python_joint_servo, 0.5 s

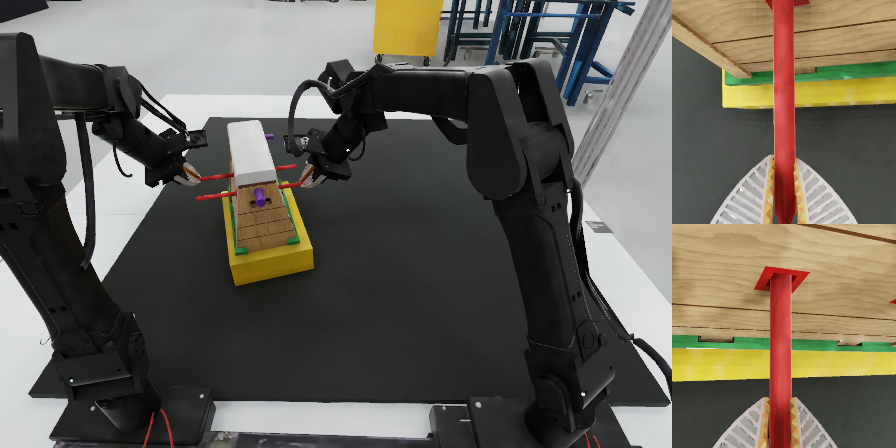R joints 36 125 111 -48 -24 -73, 393 76 161, 12 57 -81, 89 30 34, 7. L joints 13 96 74 -45 27 85, 390 301 164, 43 -36 -83, -90 -29 -33, 7. Camera -208 -4 563, 76 3 -65, 4 -100 0
right.servo_j([0.636, 2.180, 1.935, -0.839, -0.412, -1.278])
right.gripper.move(0.007)
left.servo_j([0.234, 1.678, 1.287, -0.784, 0.475, 1.477])
left.gripper.move(0.007)

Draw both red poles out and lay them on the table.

right.servo_j([0.579, 2.151, 1.899, -0.868, -0.403, -1.328])
right.gripper.move(0.005)
left.servo_j([0.283, 1.678, 1.288, -0.819, 0.467, 1.531])
left.gripper.move(0.005)
